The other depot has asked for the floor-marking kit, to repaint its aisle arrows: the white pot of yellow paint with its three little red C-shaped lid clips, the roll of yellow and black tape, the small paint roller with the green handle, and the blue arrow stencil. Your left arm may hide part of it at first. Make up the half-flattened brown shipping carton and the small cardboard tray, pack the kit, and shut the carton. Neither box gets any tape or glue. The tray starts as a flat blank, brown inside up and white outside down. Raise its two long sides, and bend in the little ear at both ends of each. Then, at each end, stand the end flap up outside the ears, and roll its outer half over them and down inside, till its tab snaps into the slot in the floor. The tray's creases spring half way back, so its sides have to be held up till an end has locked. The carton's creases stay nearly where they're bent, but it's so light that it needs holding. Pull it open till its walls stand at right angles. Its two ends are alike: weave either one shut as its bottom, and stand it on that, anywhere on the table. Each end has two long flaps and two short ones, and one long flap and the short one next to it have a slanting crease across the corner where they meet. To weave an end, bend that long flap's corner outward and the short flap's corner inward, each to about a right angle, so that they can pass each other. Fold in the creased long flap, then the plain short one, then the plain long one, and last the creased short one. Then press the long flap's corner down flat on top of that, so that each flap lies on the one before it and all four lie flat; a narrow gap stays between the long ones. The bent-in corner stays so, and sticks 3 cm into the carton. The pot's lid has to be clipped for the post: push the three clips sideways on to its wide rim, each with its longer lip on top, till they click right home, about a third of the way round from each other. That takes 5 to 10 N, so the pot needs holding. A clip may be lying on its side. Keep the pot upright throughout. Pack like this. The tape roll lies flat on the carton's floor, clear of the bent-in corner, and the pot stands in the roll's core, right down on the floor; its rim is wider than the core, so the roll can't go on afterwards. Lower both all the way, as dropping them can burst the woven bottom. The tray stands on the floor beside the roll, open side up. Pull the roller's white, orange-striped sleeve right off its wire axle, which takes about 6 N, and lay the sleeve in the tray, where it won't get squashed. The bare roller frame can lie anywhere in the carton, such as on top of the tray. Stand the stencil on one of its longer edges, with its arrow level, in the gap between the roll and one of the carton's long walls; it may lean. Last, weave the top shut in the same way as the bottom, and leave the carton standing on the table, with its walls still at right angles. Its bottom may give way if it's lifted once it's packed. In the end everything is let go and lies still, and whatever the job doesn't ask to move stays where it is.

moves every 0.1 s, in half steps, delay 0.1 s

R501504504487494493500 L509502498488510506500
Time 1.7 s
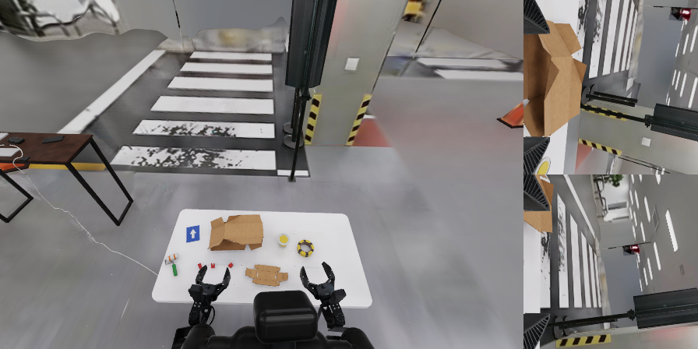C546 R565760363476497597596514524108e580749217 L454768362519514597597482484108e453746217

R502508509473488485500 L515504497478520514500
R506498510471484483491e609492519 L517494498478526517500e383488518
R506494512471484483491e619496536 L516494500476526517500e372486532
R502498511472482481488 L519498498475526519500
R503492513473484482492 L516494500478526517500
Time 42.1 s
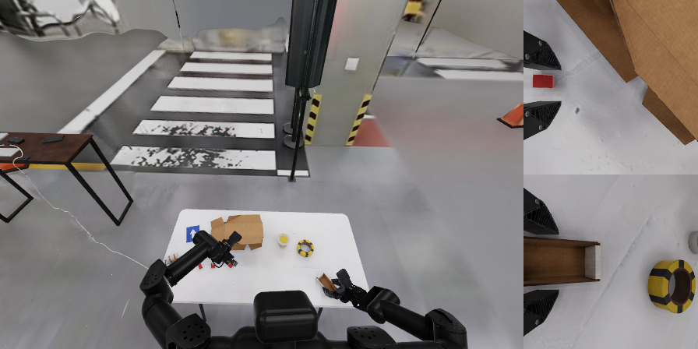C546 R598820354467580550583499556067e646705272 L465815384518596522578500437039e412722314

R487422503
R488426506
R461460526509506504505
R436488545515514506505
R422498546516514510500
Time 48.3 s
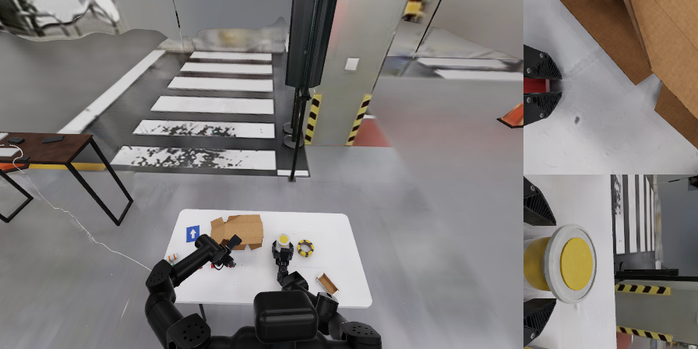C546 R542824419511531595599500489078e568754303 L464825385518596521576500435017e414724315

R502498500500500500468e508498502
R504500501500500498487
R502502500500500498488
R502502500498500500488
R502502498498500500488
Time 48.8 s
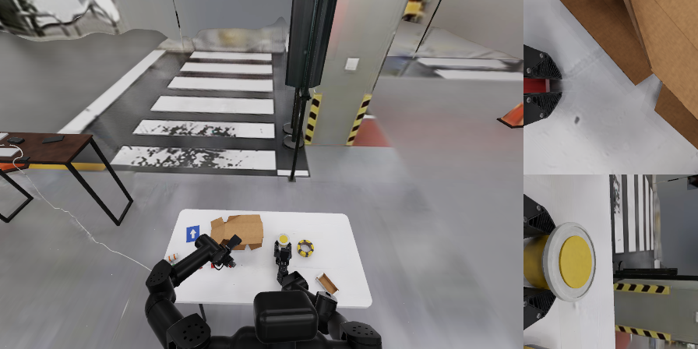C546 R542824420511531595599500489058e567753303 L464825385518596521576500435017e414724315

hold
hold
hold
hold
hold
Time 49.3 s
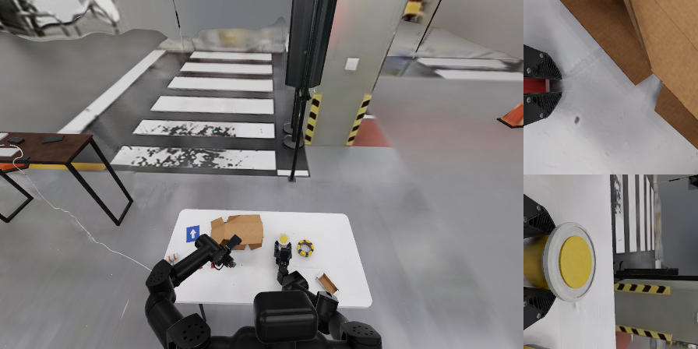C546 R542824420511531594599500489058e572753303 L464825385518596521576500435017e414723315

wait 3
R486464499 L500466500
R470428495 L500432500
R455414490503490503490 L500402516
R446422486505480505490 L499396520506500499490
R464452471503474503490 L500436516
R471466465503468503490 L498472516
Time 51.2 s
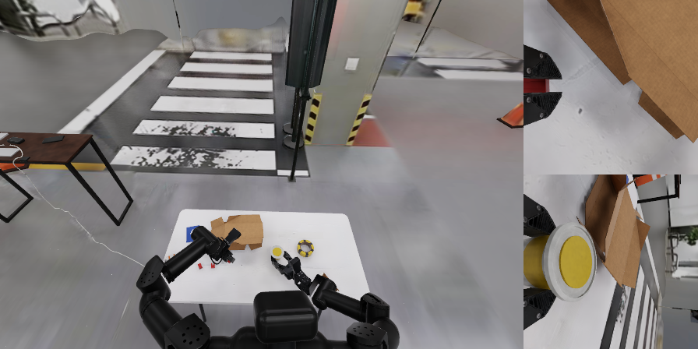C546 R526811389441533574578500563058e615743295 L464808384518596520576500435017e410718315

R486490456503464503490
R484494453502462500490
R486492456502462500490 Le497488503
R484490455502462500490 Le497488503
R484492455504462501490 L496502499
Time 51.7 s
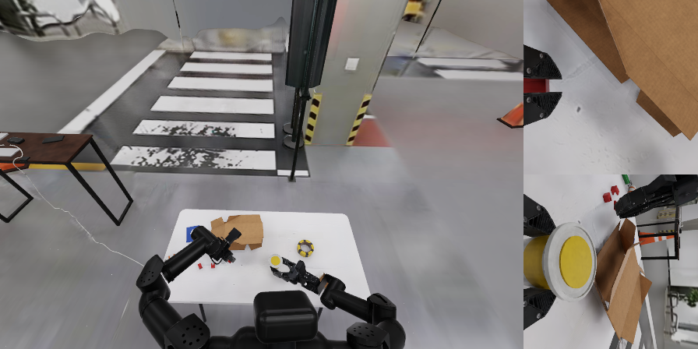C546 R522810376419532550553501585058e619740295 L465808384518596521576500435017e410717316

R484492455504462501490 L498504500
R481496459502464500490
R474496459502464502490
R472500469503472503490 L532496493
R474504478504480501490 L561492492500498500490
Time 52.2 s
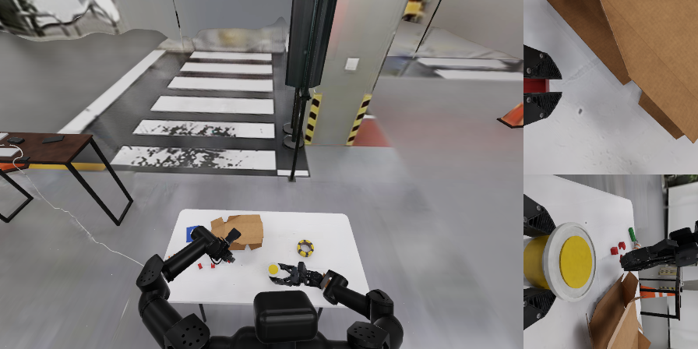C546 R518811364408532523524501597058e616740298 L465808384517596521576500435017e411717317

R474504480502482500490 L579490487
R480498487502486502490 L553494492
R471504493502490502490 L551494491500498500490
R458516494502492500490 L561494492500496500490
R447518490502490502490 L579492485
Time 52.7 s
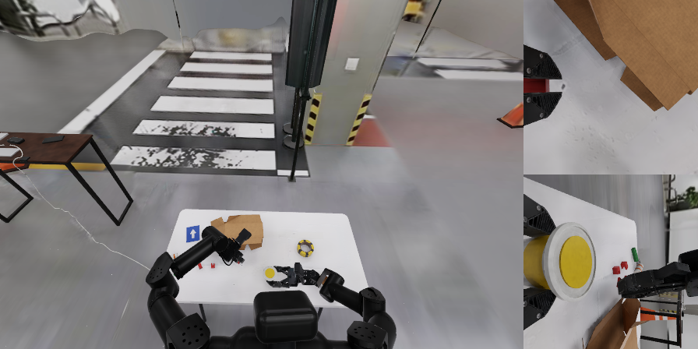C546 R512815361406532513514500599058e610743301 L482806382517596521577500437017e418721320

R463510493502494502490e465522500 L551496491500498500490
R467516499e466522496 L551494491
R462520504 L562494490500496500490e532504520
R451524501 L581490488e540506522
R465516500 L551496493
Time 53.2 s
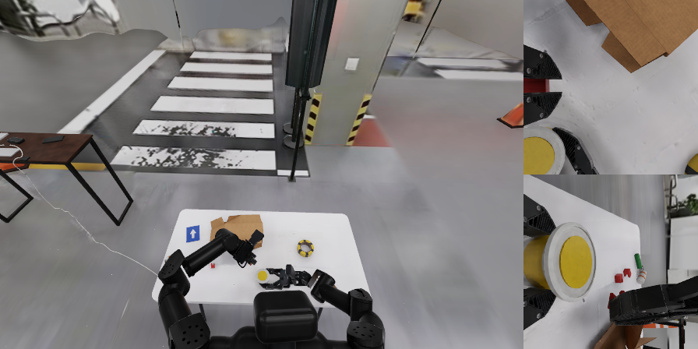C546 R502821360406532511512501599058e601748302 L497804379516596522579501438017e427724325

R485510503 L553494494498498498490
R495510503 L559494493
R494510501 L573492488500498500490
R494506499 L549496491
R498504500 L535512492
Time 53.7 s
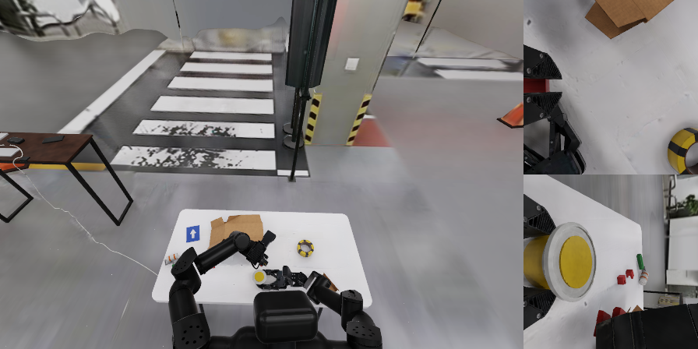C546 R500824360405531511512500599058e594751302 L512802377517596522580500440017e435726328

R498504500 L524524493500498500490
L523526489
L510524492
L501522494
L499522496
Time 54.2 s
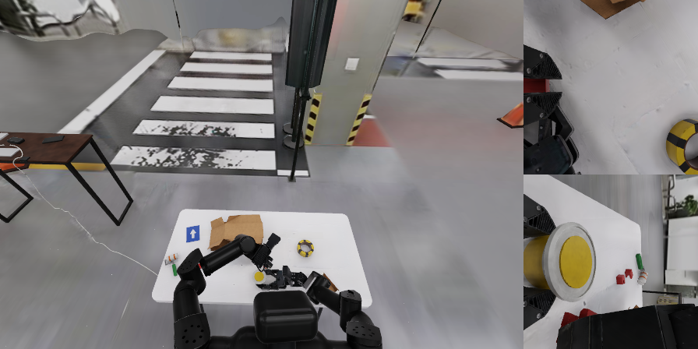C546 R500824361405530511512500599058e593751302 L515807376517596522580500440017e439728328

L499520496
L499516496
L499516496
L499518496
L499514496
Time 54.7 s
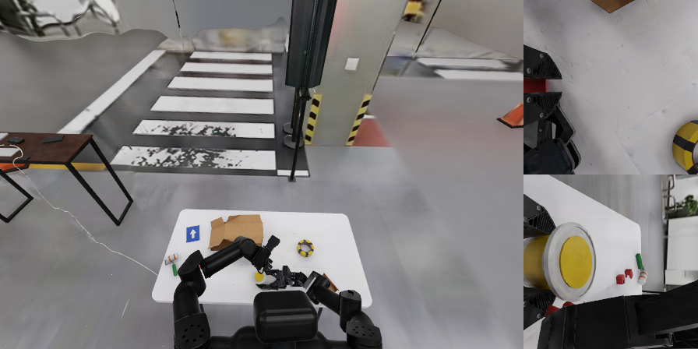C546 R500824361405530511512500599058e593751302 L515811375517596522580500440017e439730327

L498508498
L500502500
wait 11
L496500499
L492502498
L491502496
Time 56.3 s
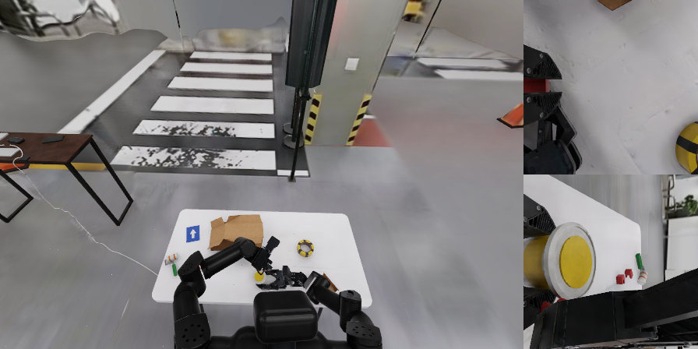C546 R500824361405530511512500599058e593751302 L514812375516596522580500440017e438730326

L491502494
L494502492
L492502492
L492500490
L490500490
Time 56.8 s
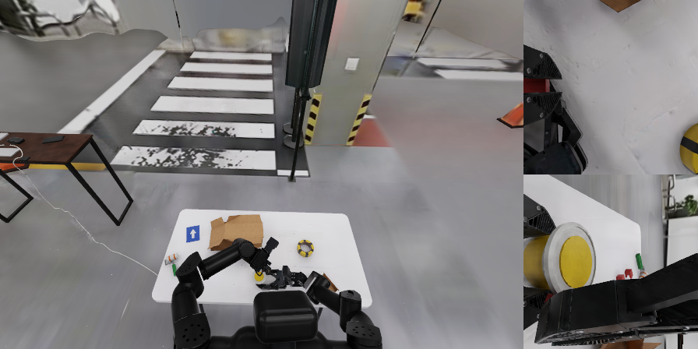C546 R500824361405530511512500599058e593751302 L513812373516596522580500440017e436731325

L491502488
L489504485
R504502501 L492504488
R505502503 L494502490
R507502504 L495502493
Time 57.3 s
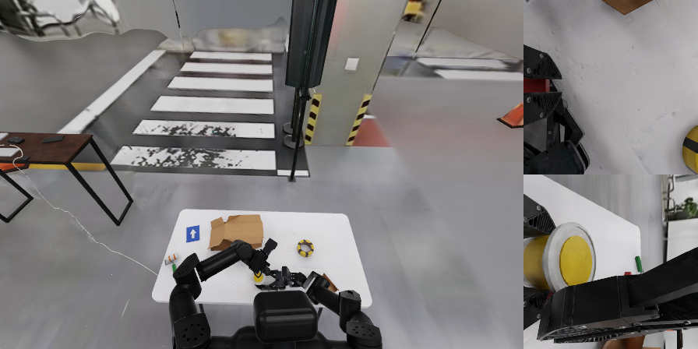C546 R499824359405530510510500599058e593751302 L511812372517596523581500441017e435731324

R507502506 L497502493
R507502506 L497502495
R507502506 L497502495
R507502506 L497502495
R507502506 L497502495
R507502506 L497502495
R506502508 L497502497
R508502508 L498502498
R508502508 L498502498
R506502508 L498502498
R506502508 L498502498
R509504506 L498502498
R509504506 L498502498
R506502508 L498502498
R506502508 L500502500500500500509
R508502508
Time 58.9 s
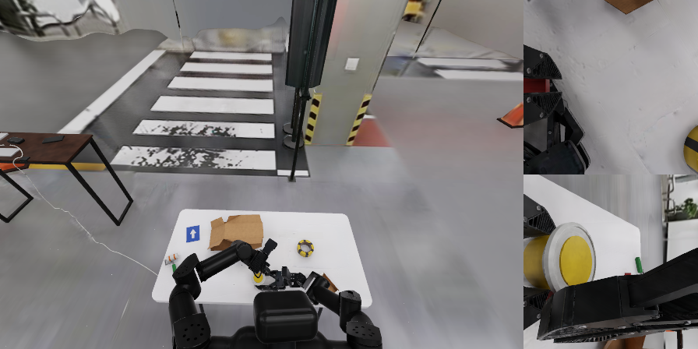C546 R499824359405530510510500599058e593751302 L511812372517596522580500441017e435731324

R508502508 L502502502500500500514
R506502508 L503502505500500500509
R507502506 L514500518500500500507
R503502503 L524498528
R503502503 L523496532
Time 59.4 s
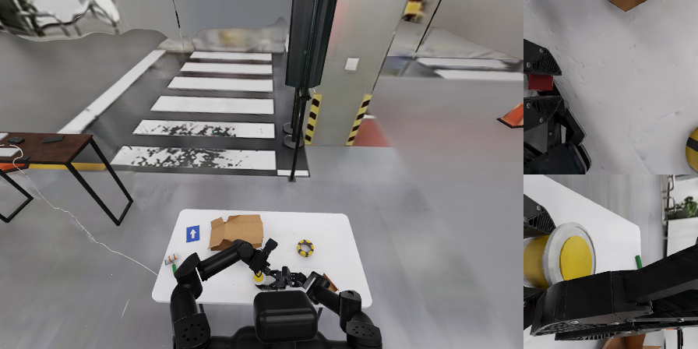C546 R500824360405530511511500599058e593751302 L513813373517596521580499440026e436731325

L511492517502498500473
L501488504502498500473
L502490502502500498481
L501494506
L498496502
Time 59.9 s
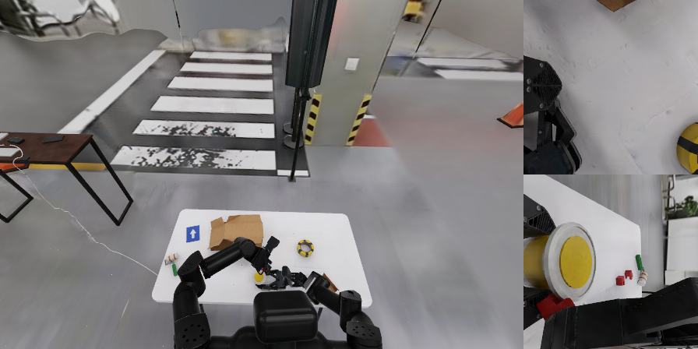C546 R500824360405530511511500599058e593751302 L514812375516596522580500440000e438730326

L497496497
L495496497
L495496495
L493498494
L494500492
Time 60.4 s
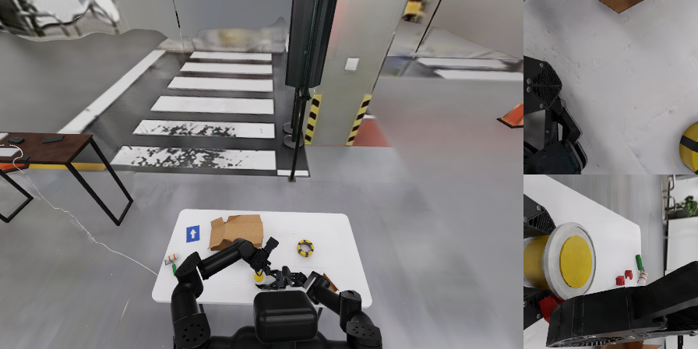C546 R500824360405530511511500599058e593751302 L513811373517596522580500440000e436730325

L495502495
L497504497
L497504497
L497504497
L498504498
L498504500
L498504500
L498504498
L498504498
L498504498
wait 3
L500502500
L502502502
L503504505
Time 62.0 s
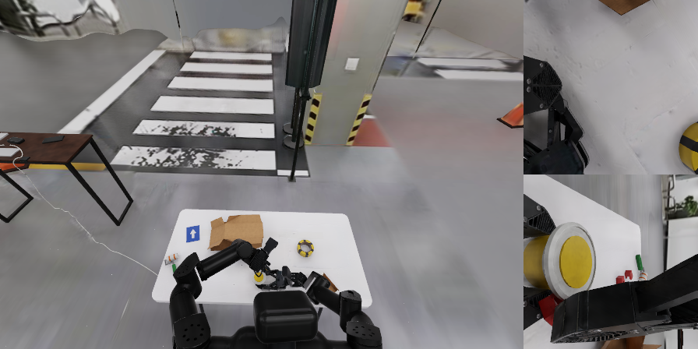C546 R500824360405530511511500599058e593751302 L512811373517596523581500441000e435730325

L503502505
L503472507
L505440507
L508438512
L481452520504490499514
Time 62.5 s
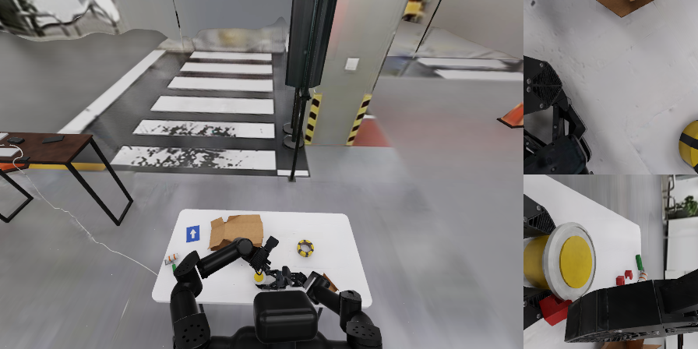C546 R500824360405530511511500599058e594751302 L513804373516596521580500440000e434729325

L453466516502480498506
R502500500500510500490 L435484514504474499507
R502498502500522500490 L434498510504474499500
R497494493500522500490 L435506506502476498500
R492494488500522502490 L434504510502476498506
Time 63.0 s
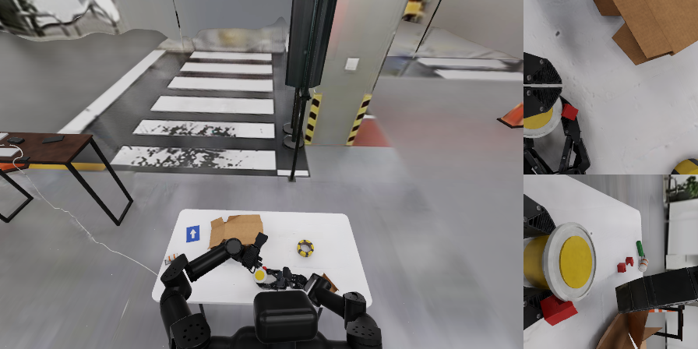C546 R501824363408531524525499597058e598751299 L497803374511596525590501457006e424728320

R491494488500522502490 L432504509504474499506e456510459
R489496487498522502490 L435504508504476499500e460510458
R488496489500522502490 L435506508505476497506
R488496489499522504490 L432504511504474499505
R490496490497522503490 L432506509502474498500
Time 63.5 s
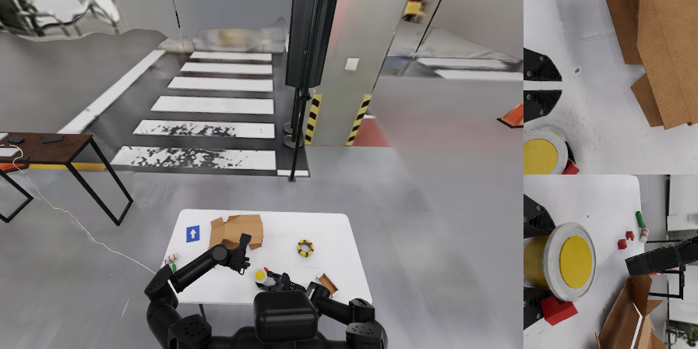C546 R502824363416531544546498589058e604751293 L479806374505596528598501478015e413729310

R490496490498522502490 L434504510504476499507
R490496490500522502490 L430504509504476499506
R490496491499522504490 L432504509504476499500
R490498491499524504490 L432506509504474499506
R490502491500524502490 L432506509504474499505
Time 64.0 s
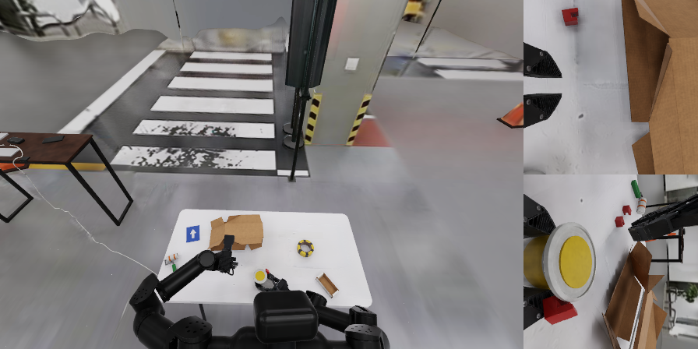C546 R502824364428531562565498576058e604754288 L461809375499595530600501500022e405727301

R490504491498524502490 L432504509504476499500
R490504491498512502490e487514476 L432504511504476499507
R490502490e494508482 L430504511504474499506e484498472
R492502490 L430506511502474500500e488500473
R492502490 L430506511502474500506
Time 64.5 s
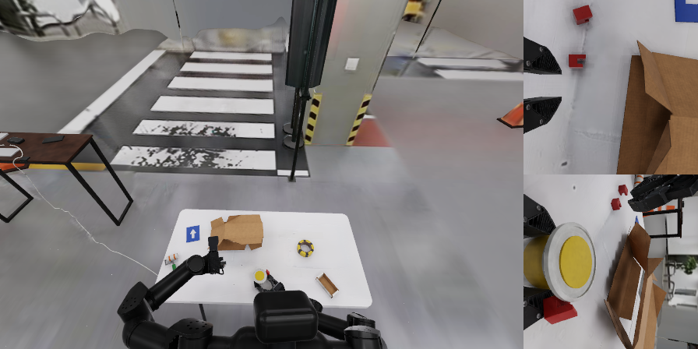C546 R502824364435530570573498568058e602756284 L443812375492595530598501521030e399724294

R492502490 L430504511504474499505
R492502490 L434504510504476499500
R492502490 L457502509504486501500
R492502492 L467500511504488501506
R494502492 L469498511504488499505
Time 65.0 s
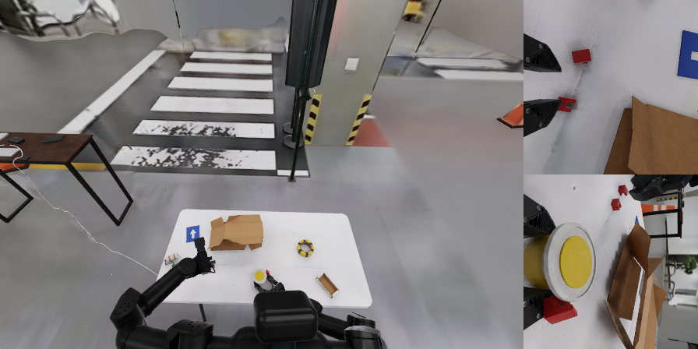C546 R502824364435530570573499568058e602756284 L430814375487595530593501537035e397723290

R494502492 L467498511502488498500
R494502492 L473496510502490498500
R494502492 L479496512504492501500
R494502492 L483496511504492501500
R494502492 L485496511504494499500
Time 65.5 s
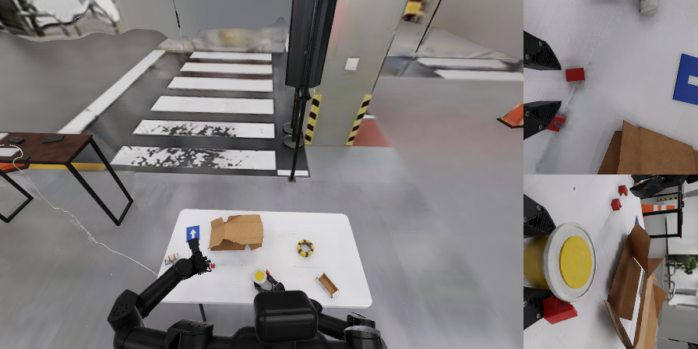C546 R502824364435530570573499568058e602756284 L423815375485594529590501544039e396722289

R494502492 L483494511502494498500
R494502492 L483494511502494500500
R494502492 L487494511504494501500
R494502492 L493492513
R494502492 L498492510
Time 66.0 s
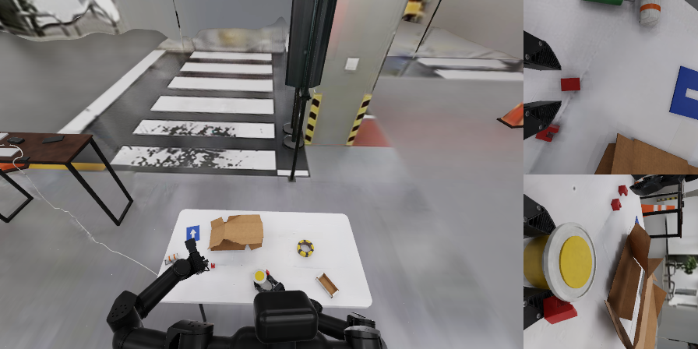C546 R502824364435530570573499568058e602756284 L420816375484594529588501548039e395722288

R494502492 L499492512
R494502492 L499492512
R494502492 L502492511
R494502492 L502490511
R494502492 L502492509
R494502492 L501496506
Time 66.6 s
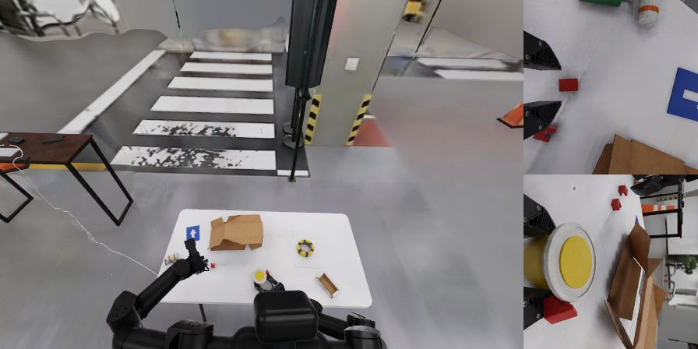C546 R502824364435530570573499568058e602756284 L420815376484594530588500548039e396722288

R494502492
R494502492
R494502492
R494502492
R494502492
R494502492 L499516504500498500496
R494502492 L497530505500494500500
R494502492 L496534501498494500500
R494502492 L497530497498496500500
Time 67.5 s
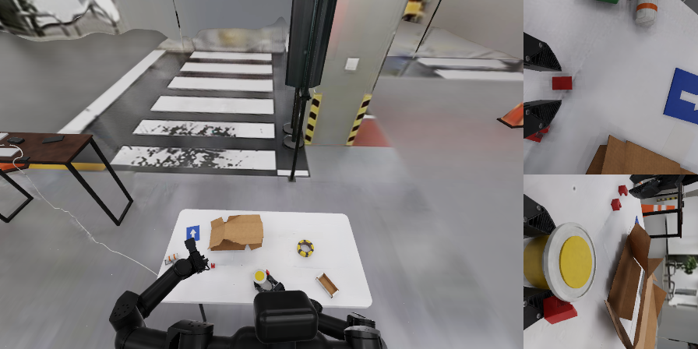C546 R502824364435530570573499568058e602756284 L419819378483594530586500551036e397724289

R494502492 L498520498
R494502492 L500516498500498500494
R494502492 L498518498500498500494
R494502492 L499520494
R494502492 L499520494
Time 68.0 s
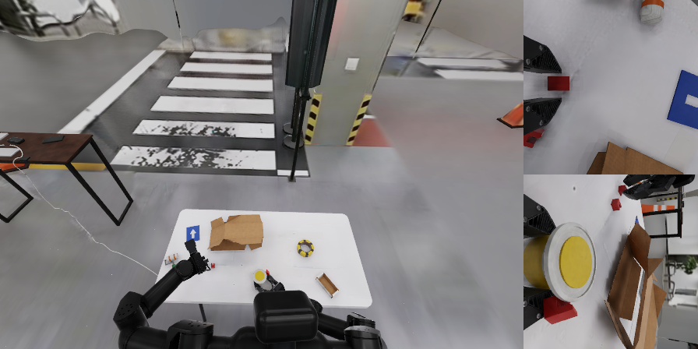C546 R502824364435530570573499568058e602756284 L419823378483594530585499552030e398726290

R494502492 L501520496
R494502492 L501516496
R494502492 L499508496498500500477
R494502492 L499504496498500500477
R494502492 L501502496498500500483
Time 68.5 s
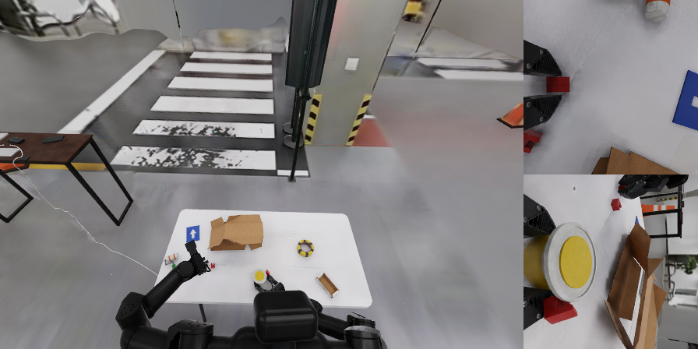C546 R502824364435530570573499568058e602756284 L419825378483594530585499552017e399727290

R494502492 L501502496500500500491
R494502492 L500502498500500500491
R494502492 L500502498498500500491
R494502492
R494502492
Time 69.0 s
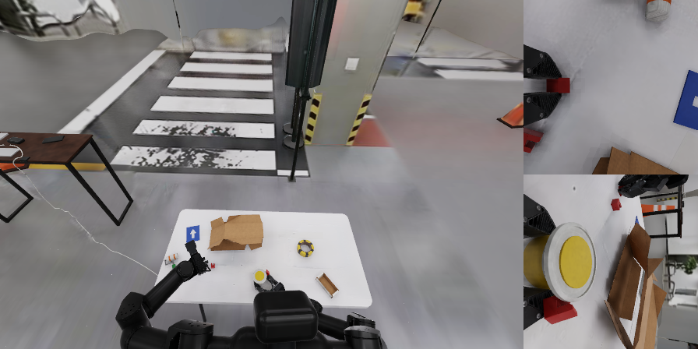C546 R502824364435530570573499568058e602756284 L419825378483594529585499552017e399726290

R494502492
R494502492
R494502492
R494502492
R494502492
R494502492
R494502492
R494502492
R494502492
R494502492
R494502492
R494502492 L502466498
R494502492 L505432497500502502490
R494502492 L524428493495510503490
R494502492 L546446486491516504490
R494502492 L542468489493514503490
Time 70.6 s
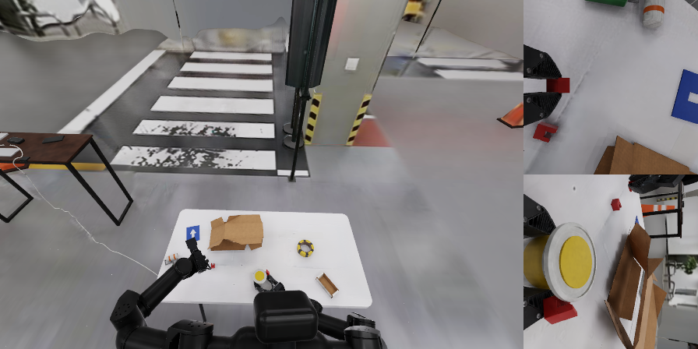C546 R502824364435530570573499568058e602756284 L423815374482595524588505547017e397724291

R494502492 L546480486491514502490
R494502492 L557484476487518505490
R494502492 L569482477487520503490
R494502492 L565482478487520503490
R494502492 L565482476485522503490
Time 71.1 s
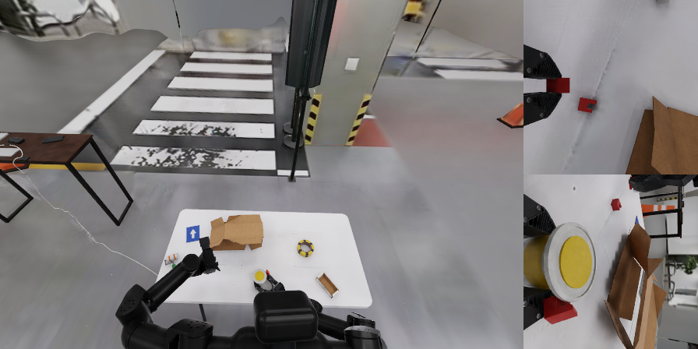C546 R502824364435530570573499568058e602756284 L437811367481597515594513533017e401726295

R494502492 L565482478487520503490
R494502492 L564482480491520502490
R494502492 L567484476491520502490
R494502492 L565486476492520500490
R494502492 L567486476496520499490e510488527
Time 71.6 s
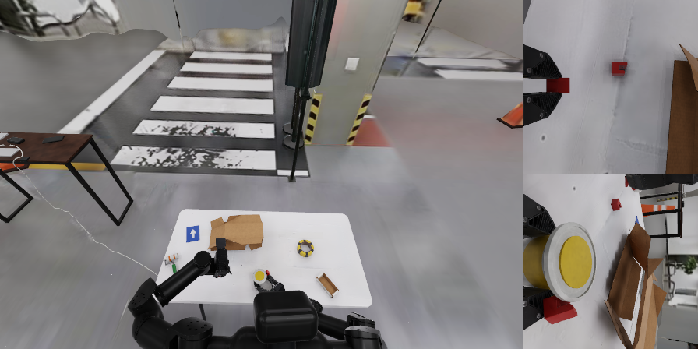C546 R502824364435530570573499568058e602756284 L453808360481598507598518513017e406729301

R494502492 L565484476498520498490e504482528
R494502492 L561482475500520498490
R494502492 L563486476505518495490
R494502492 L569488475506518491490
R494502492 L568488473506518491490e503490515
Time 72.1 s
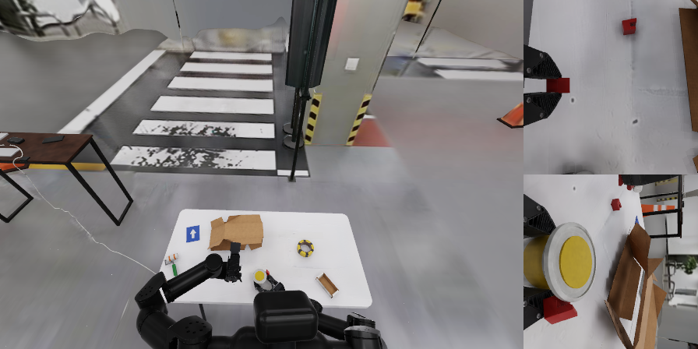C546 R502824364435530570573499568058e602756284 L469805353486598511599515497018e408729305

R494502492 L567488474510518490490e499484514
R494502492 L565486476515518489490
R494502492 L564488474515516489490
R494502492 L566488472515518487490
R494502492 L570488471516518485490e502504498
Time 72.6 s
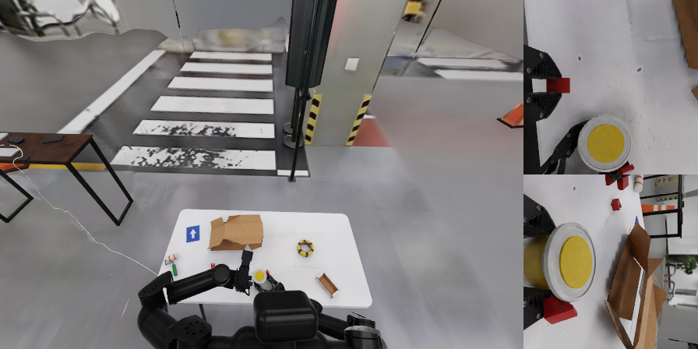C546 R502824364435530570573499568058e602756284 L486803347498597524598507482018e409729306

R494502492 L564490472514516485490e504502501
R494502492 L539492484508510492490
R494502492 L528508494505506495490
R494502492 L527518498508506494490
R494502492 L526520494505506495490
